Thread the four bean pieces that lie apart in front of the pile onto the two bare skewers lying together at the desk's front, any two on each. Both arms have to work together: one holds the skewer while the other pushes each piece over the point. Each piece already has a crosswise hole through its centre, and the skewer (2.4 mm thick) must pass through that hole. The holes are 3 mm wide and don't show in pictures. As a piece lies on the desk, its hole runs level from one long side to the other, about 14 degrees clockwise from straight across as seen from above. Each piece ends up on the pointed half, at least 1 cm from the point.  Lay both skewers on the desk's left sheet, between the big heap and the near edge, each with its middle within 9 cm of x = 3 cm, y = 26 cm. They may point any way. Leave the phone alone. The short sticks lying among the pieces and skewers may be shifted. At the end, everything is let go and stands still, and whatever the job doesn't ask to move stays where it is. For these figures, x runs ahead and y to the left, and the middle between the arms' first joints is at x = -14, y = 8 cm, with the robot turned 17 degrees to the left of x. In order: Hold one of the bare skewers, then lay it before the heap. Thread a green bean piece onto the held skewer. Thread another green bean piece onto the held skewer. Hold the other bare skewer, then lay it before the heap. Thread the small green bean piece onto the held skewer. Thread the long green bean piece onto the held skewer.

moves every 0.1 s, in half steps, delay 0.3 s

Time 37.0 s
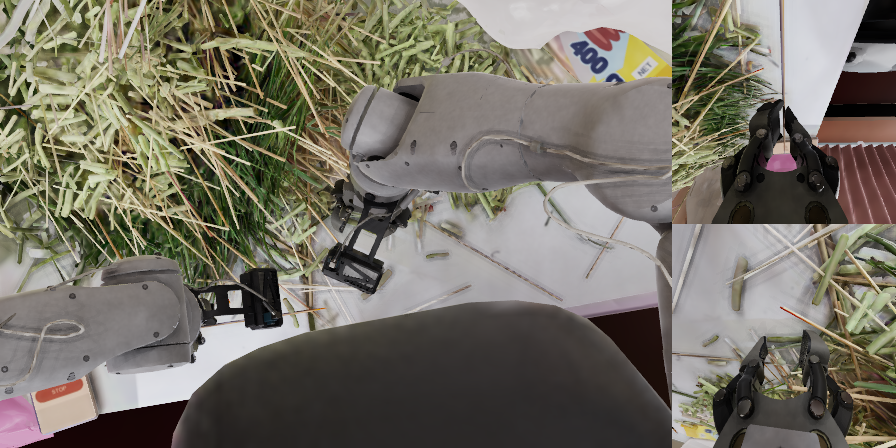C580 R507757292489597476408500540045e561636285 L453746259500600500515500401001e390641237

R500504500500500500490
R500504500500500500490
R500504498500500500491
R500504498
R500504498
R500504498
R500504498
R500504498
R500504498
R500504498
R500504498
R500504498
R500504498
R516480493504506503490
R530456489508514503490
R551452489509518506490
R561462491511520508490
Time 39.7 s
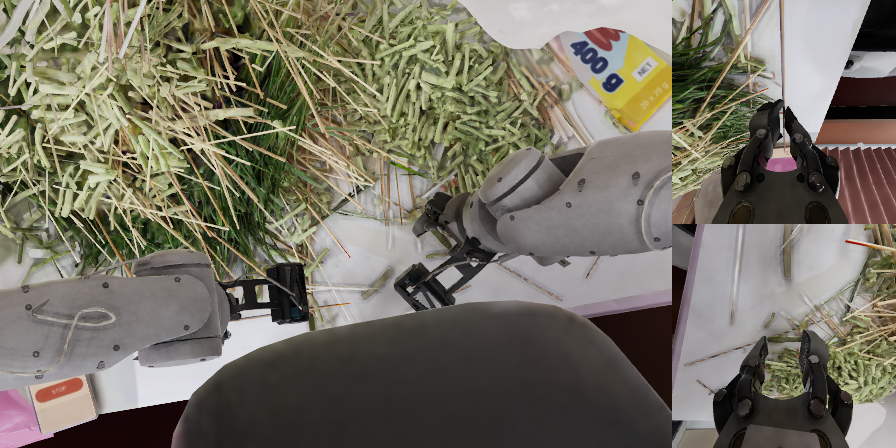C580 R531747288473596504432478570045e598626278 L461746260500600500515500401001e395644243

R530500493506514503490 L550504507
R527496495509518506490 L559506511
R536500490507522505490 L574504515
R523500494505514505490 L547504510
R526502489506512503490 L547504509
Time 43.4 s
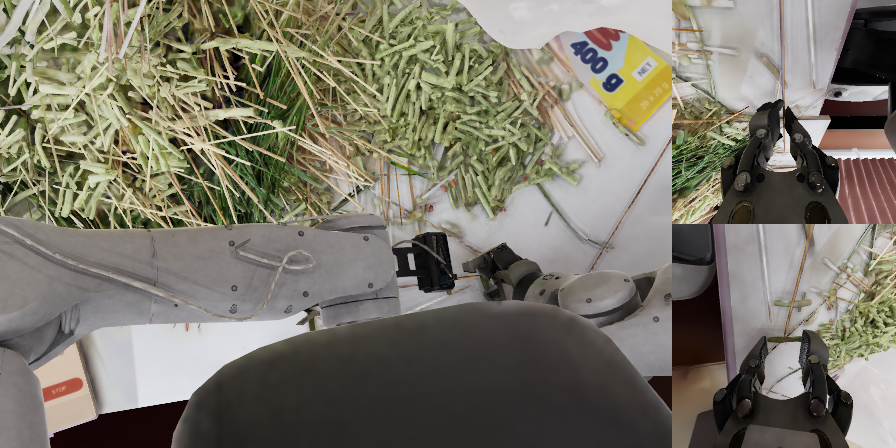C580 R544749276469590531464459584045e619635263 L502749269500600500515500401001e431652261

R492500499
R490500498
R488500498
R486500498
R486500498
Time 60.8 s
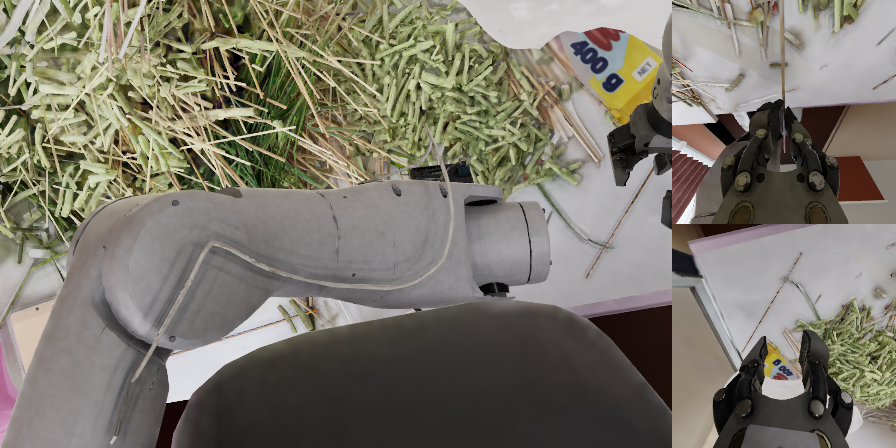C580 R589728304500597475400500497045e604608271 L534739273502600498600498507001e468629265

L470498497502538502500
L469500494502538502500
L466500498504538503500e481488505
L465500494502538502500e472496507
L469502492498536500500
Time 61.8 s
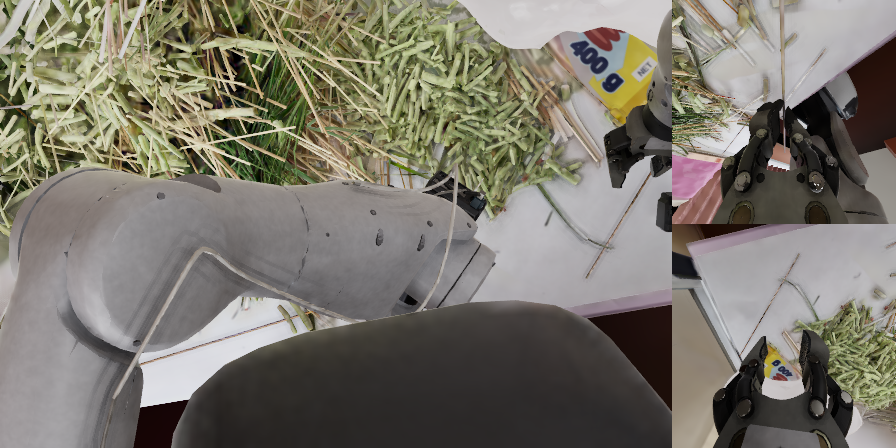C580 R586729303501597475400500498045e603608271 L519739270501600499580499440001e464618266

R447508478498494500500 L472502499502524502500e477502504
R437510476 L468504498502530500500e471504505
R445508478 L477504492498522500500
R445508478500496502500 L473504493500522502500
R437510476 L468504498502528500500
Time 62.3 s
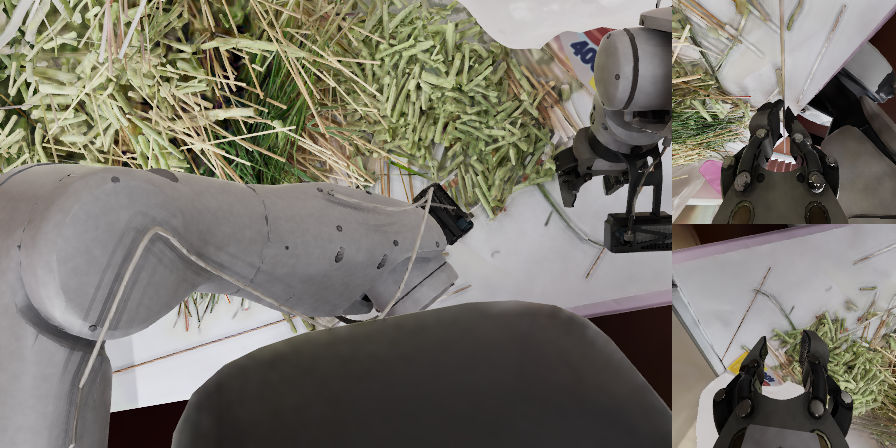C580 R572731298502597474400500495045e599608274 L510740270500600499562500421001e458617267

R445508478500496500500 L472502499502524502500e475502502
R447512478500494500500 L470502499500524502500e471506503
R440516475 L473504493498526498500
R447514476498494502500 L472504495500522500500
R455518480 L454504494502514502500
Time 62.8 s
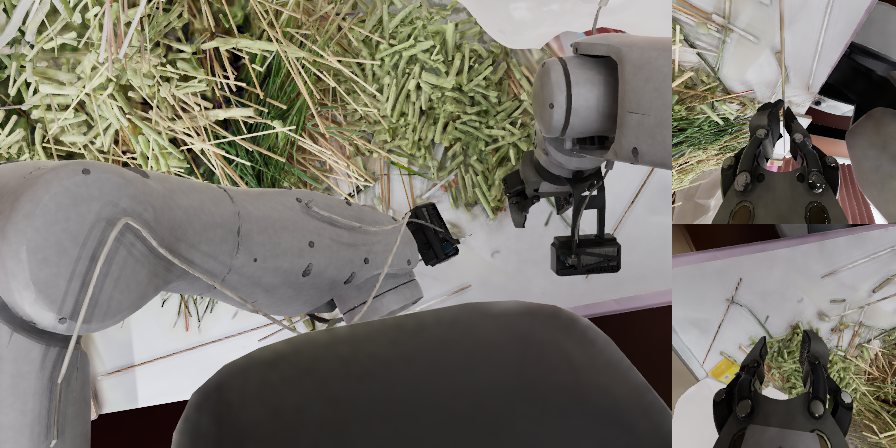C580 R557733292502597475400500493045e593610278 L503741269500600499540499409001e453616268

R454524484 L437508491502512502500
R449526481 L423510488500512502500e447496499
R468516486e488524508 L452506493500506502500e460502499
R472522489e488528508 L455506488500506500500
R468528488 L450508487500510500500
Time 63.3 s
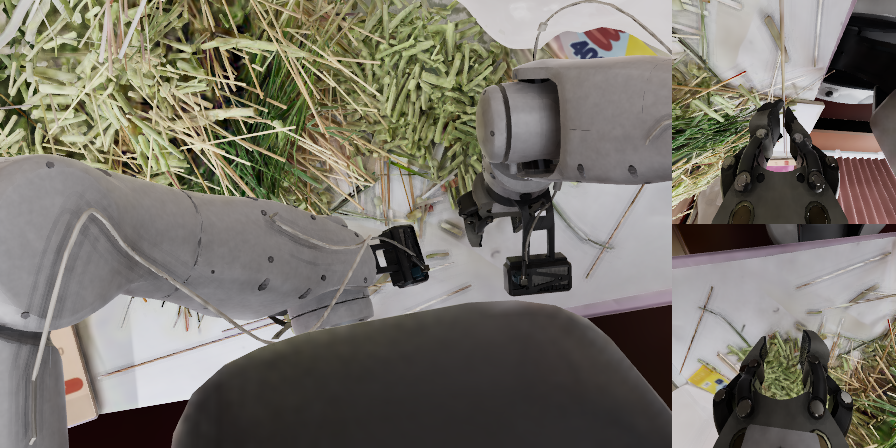C580 R544738287502597474400500490045e586615281 L491743267500600499526500403001e446614267

R464530485 L439508487500508502500
R472524489500498500500 L452504493502506502500
R483514493 L470502495
R487512494 L478502496500504500500e480500496
R485514495 L478502496500506500500e478500496
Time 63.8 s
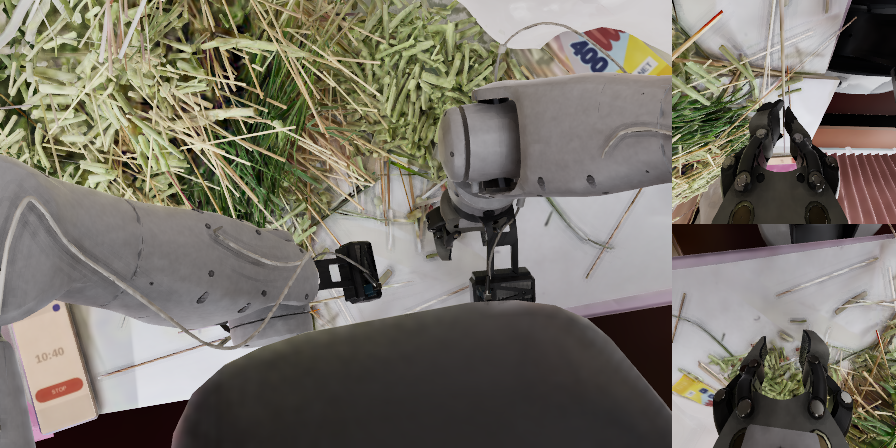C580 R537744284502597474401500490045e582621283 L479745264499600499521499402001e438614267

R485514495 L475502493
R489510496 L481502494500504500500
R490508498 L484502497
R490508498 L486500499
R492506499 L488500500500502500500
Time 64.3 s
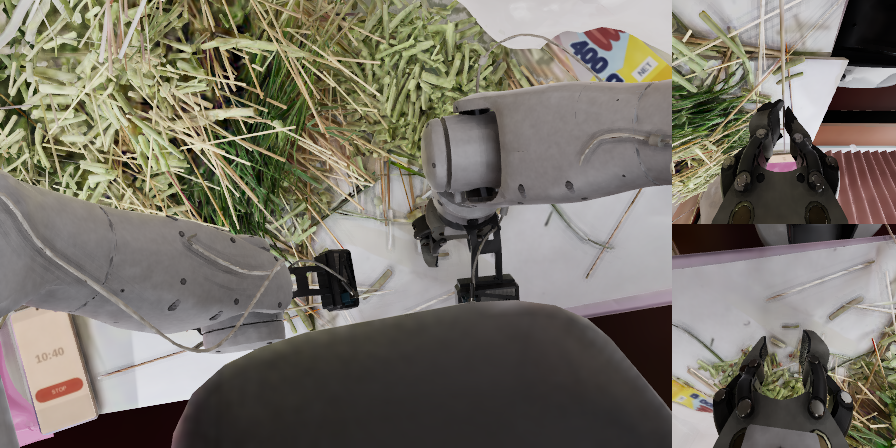C580 R535747283502597474401500489045e579623284 L474746263500600499518499402001e435613266

R492506497e483498503 L488500500
R492506499e483498503 L488500500500504502500
R498506502 L492500499
L496500501
hold
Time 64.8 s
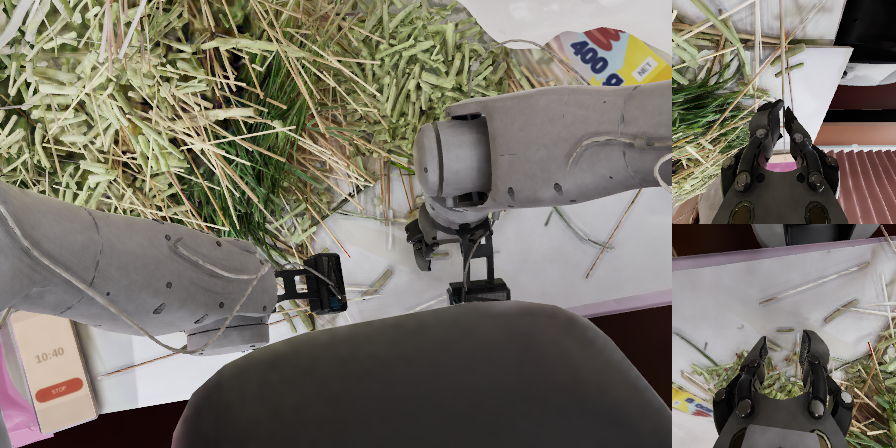C580 R533748282502596474401499490045e577625285 L471746262500600499516499401001e433613266

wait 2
R500514500
R500524500
R500522498
R500518498
R500516500
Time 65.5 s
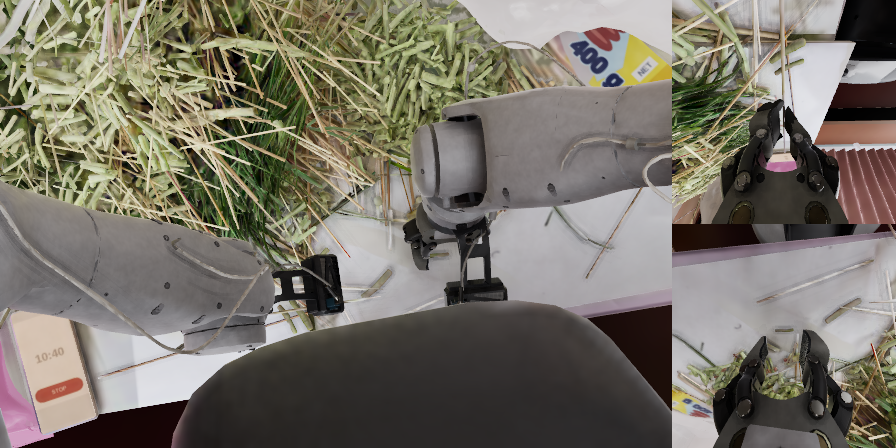C580 R532750282502597474401499490045e576626285 L470747262499600499515499401001e433613266

R502516500
R502510500
R500508498
R500510500
R500510500500498500494
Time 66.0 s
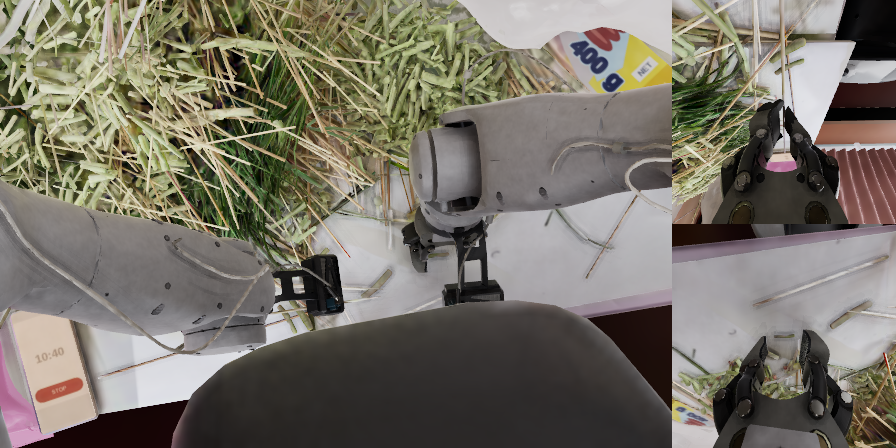C580 R532754282502597474401499490045e575629285 L470746262499600499515499401001e433613266

R500508500500498500494
R500506500
R502506500
R502504498
hold
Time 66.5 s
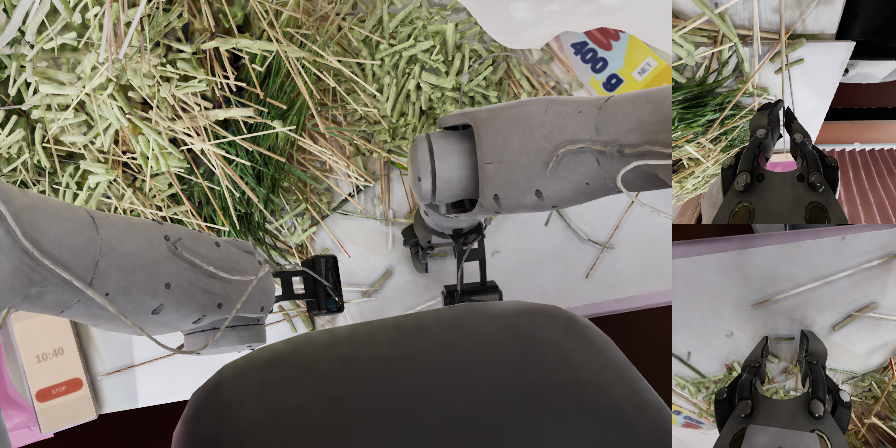C580 R532756282502597474401499489040e574631285 L470746262499600499515499401001e433613266

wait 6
R502504500500500500491
R502504500500500500491
R500504498502500500494
R500502498
hold
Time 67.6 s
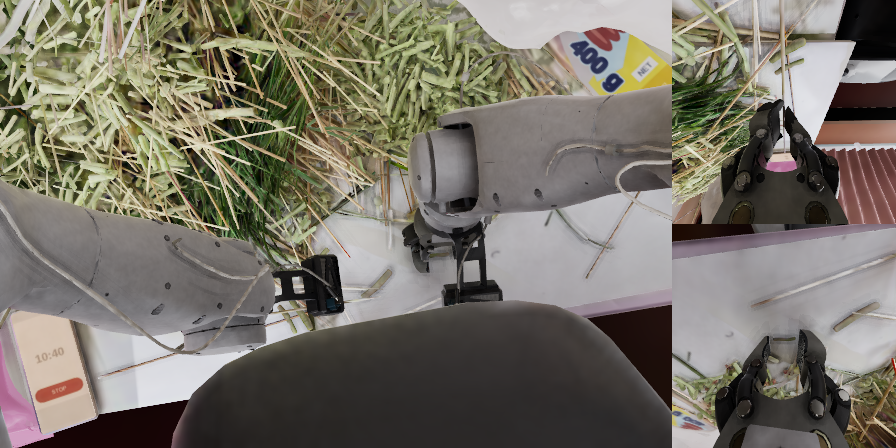C580 R532757282502596474401500489035e574631285 L470746262499600499515499401001e433613266

hold
hold
R500502498500500500495
R500502498500500500495
hold
hold
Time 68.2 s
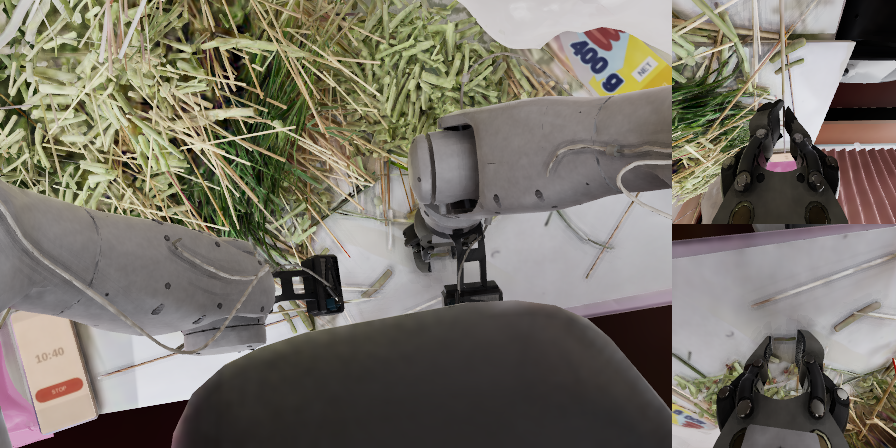C580 R533757282503597475401500489032e574631285 L470746262499600499515499401001e433613266

hold
hold
R498502498500498500489
R498502498500498500489
R498502498500500502490
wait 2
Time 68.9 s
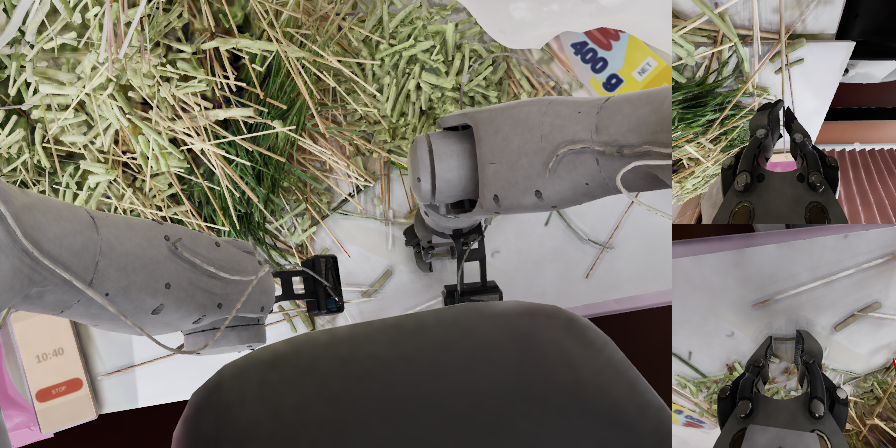C580 R533757282503597475401500489029e574631285 L470746262499600499515499401001e433613266

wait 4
R506482501502510502490
R511462504505520505490
R528452513509530508490
R541452520508536512490
R538468517508538512490
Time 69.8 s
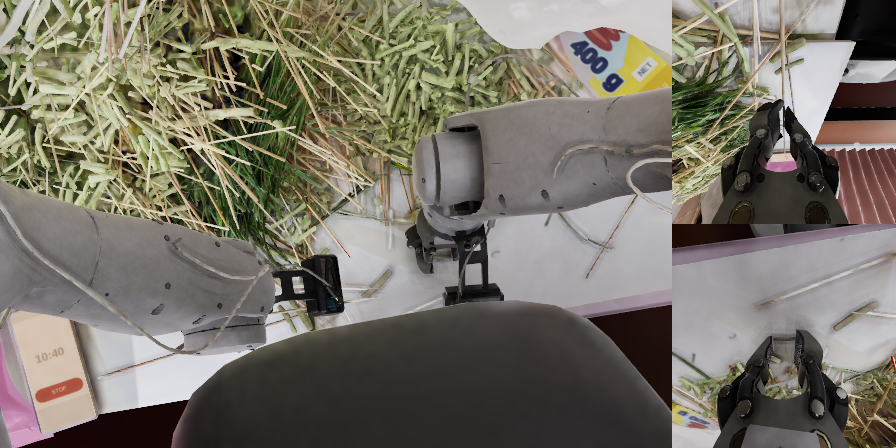C580 R533755282501597475400499494029e578630285 L470746262499600499515499401001e433613266

R524484512510538510490
R517490505510538510490
R517490507508538512490
R519492507508538512490
R521494510510538512490
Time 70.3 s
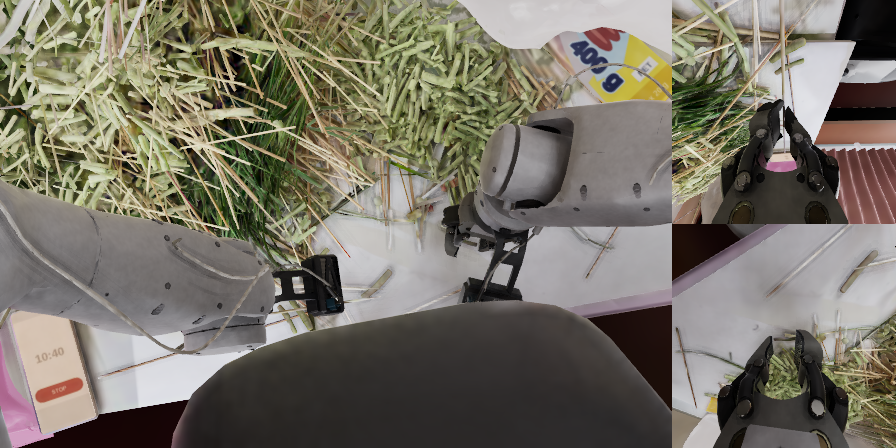C580 R541748286486598486404490525029e597625279 L470746262499600499515499401001e433613266

R521494508508538512490
R525496509508538510490
R527496509508538510490 L528502505
R530496505508538510490e557524445 L555502512
R528498505506534509490e548522448 L574504517
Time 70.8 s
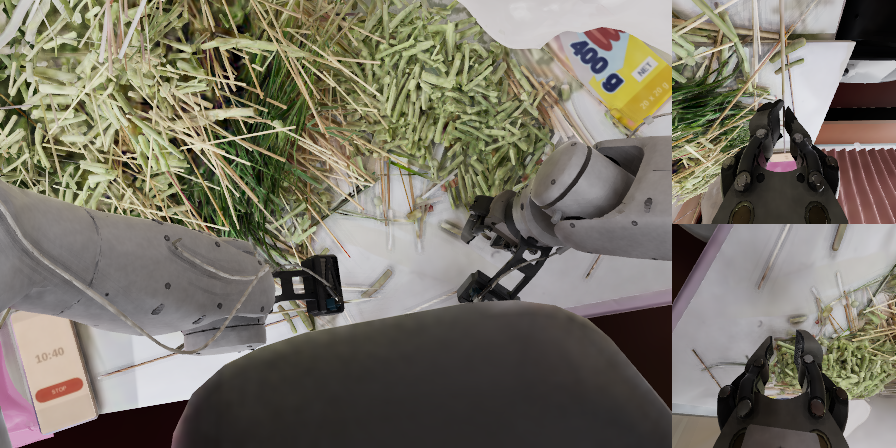C580 R546746289474596504421476556029e613628268 L470746262499600499515499401001e435613266

R520498504506530509490 L574504515
R519496507507524507490 L571504513e527530507
R517496505505524507490 L570504515e524532504
R517498505505524507490 L567506514
R514500502503518505490 L557504510
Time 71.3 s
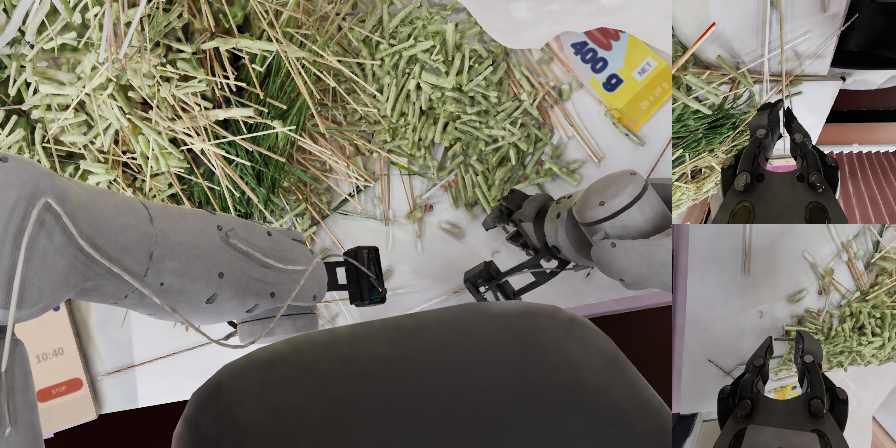C580 R552745291470593519441466574029e624632258 L485747265498600499515499401001e442617268

R514500502503514505490 L543504508
R508498501502508502490 L528502505
R508500499502508502490 L524502504
R506498501502508502490 L524502504e502518500
R506500499502508502490 L524500504e498520500
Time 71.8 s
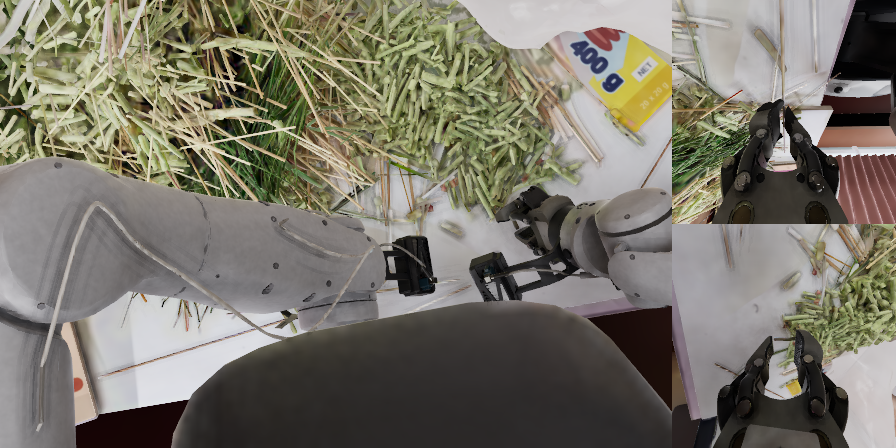C580 R555745293469591527454461580029e627633253 L497748268499600499515499401001e448622268

R504500501502506502490 L520500502
R504500499500506500490 L515500505
R504498501500506500490 L513502504
R502498500 L514502502
R502498502502504502490 L514500501
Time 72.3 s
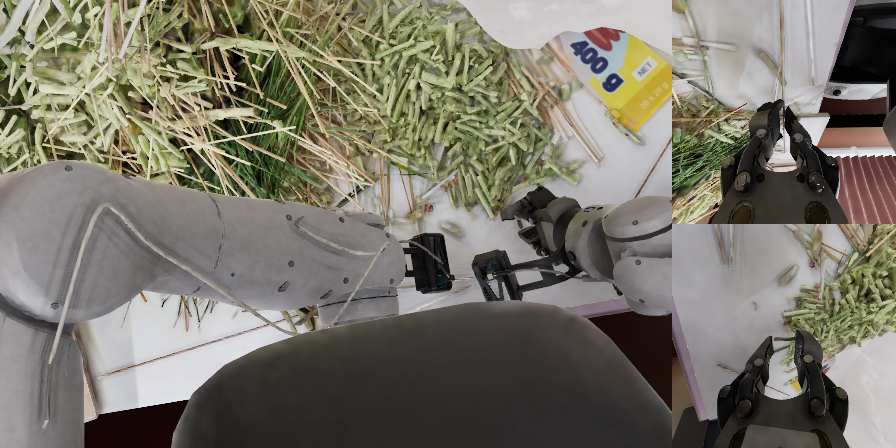C580 R556745293470591530460460582029e628634251 L501748269499600499515499401001e449625268

R502498502 L514500501e494516501
L508500501e492514501
L504500501
hold
hold
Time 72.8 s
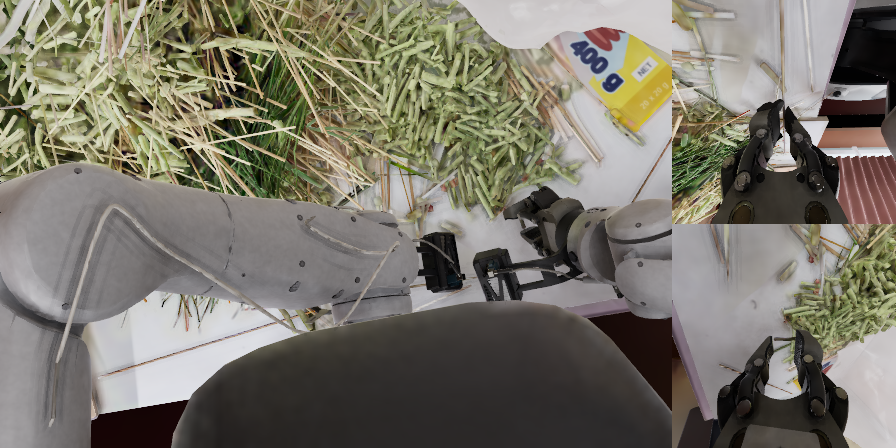C580 R557745293470590531463459583029e629634250 L504748269499600499514499401001e451627268

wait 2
R501504482
R501510462
R501518437
R498518433
R497516447
R491510460
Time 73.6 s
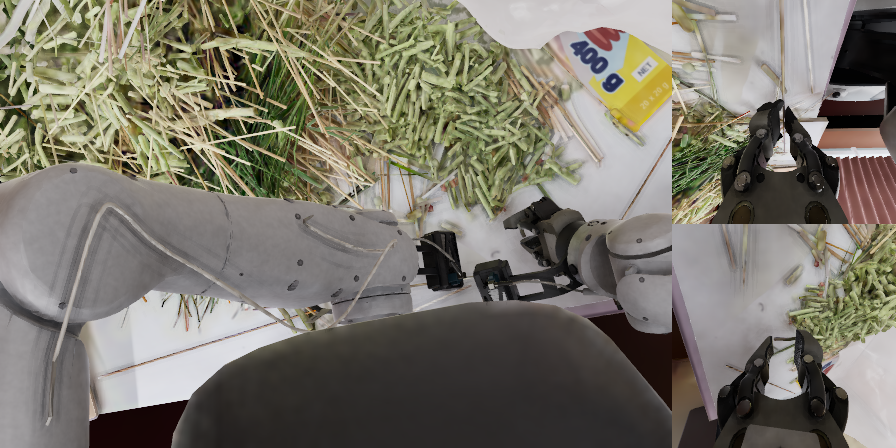C580 R557746289470590532463458583029e630635249 L504748269499600499515499401001e450628268

R488506467
R484506467
R491504480e500510498
R488502490e497510504
R486500498
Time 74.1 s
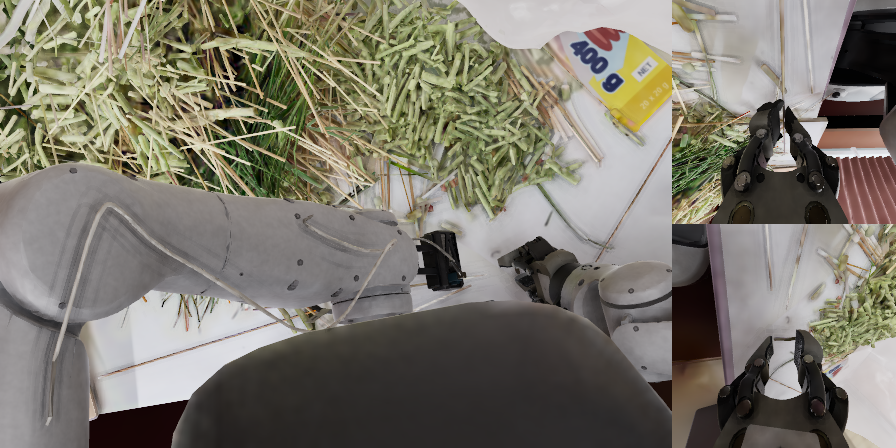C580 R555748278470590532463458583029e630637247 L504748269499600499515499401001e450628268

R482502497
R484502497
R486500498
R488500498
R488500498
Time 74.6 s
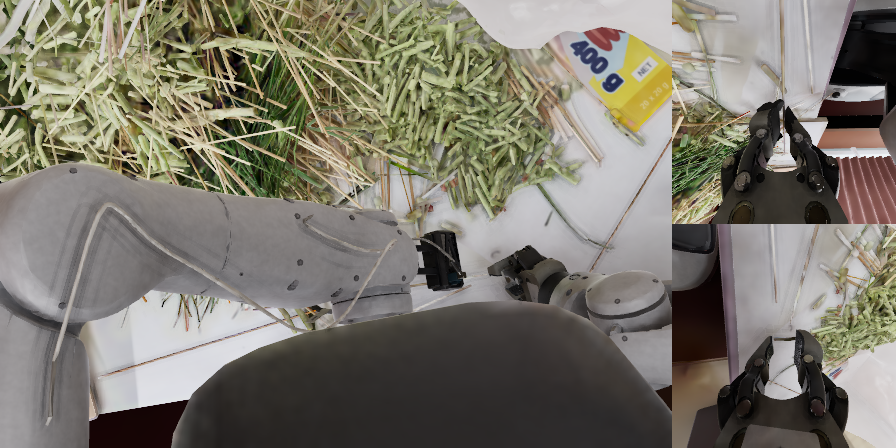C580 R552748276470590531463459583029e629638249 L504748269499600499515499401001e450628268

R489500496
R492500497
hold
hold
hold
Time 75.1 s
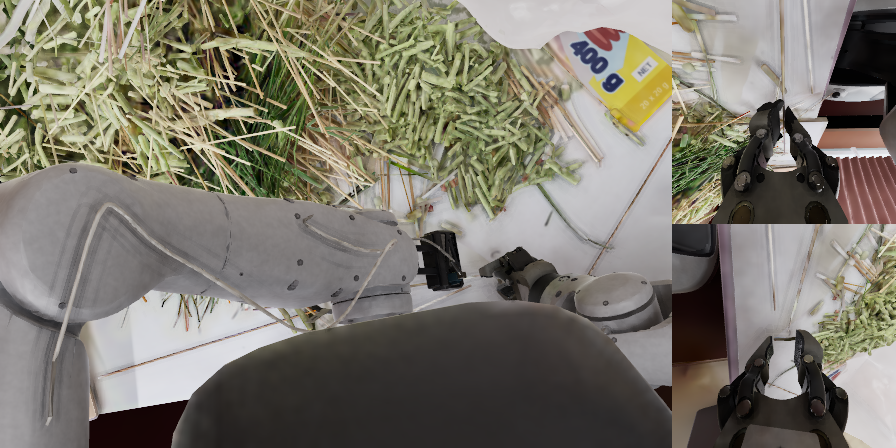C580 R549748275470590531463459583029e627639252 L504748269499600499515499401001e450628268

R495498503
R491494504
R493496505
R494498501
R494498501
R492500501
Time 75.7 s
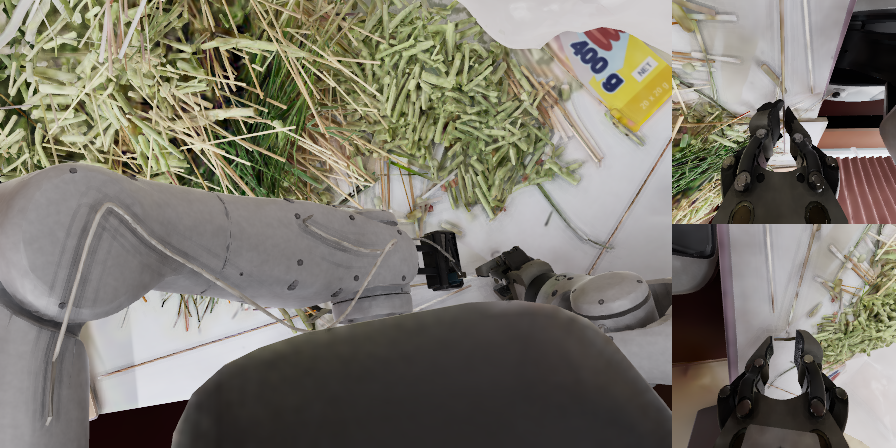C580 R548748276470590531463459583029e627639253 L504748269499600499515499401001e450628268

R492500499
R494500497
R494500499
R492500499
R494500499
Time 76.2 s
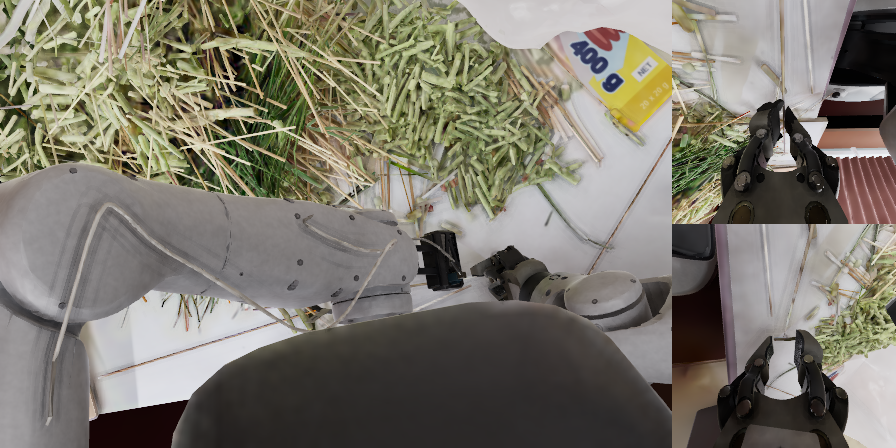C580 R546748276470590531463459583029e626639254 L504748269499600499515499401001e450628268

R492500497
R492500499
R490500498
R488500498
R488500498
